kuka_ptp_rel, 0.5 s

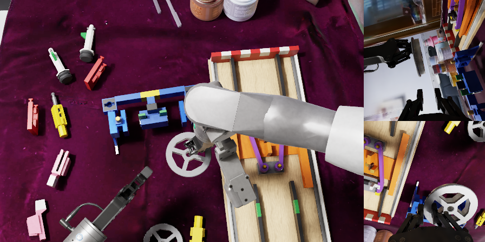R joints 106 20 -112 -96 -12 -44 59, 381 -21 200, 7 2 -100, -52 86 -2, 14. L joints -43 68 115 -123 42 41 41, 322 94 183, 79 -61 -1, 10 14 -99, 21. Camera 126 13 1113, 32 2 -95, 6 -100 0

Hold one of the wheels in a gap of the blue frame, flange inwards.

R: PTP_REL {A1 1.22, A2 -3.66, A3 -1.46, A4 2.03, A5 2.17, A6 2.51, A7 -1.05}
R: GRIP(0.0)
L: PTP_REL {A1 4.48, A2 -2.32, A3 -1.57, A4 -0.01, A5 -4.76, A6 3.32, A7 5.77}
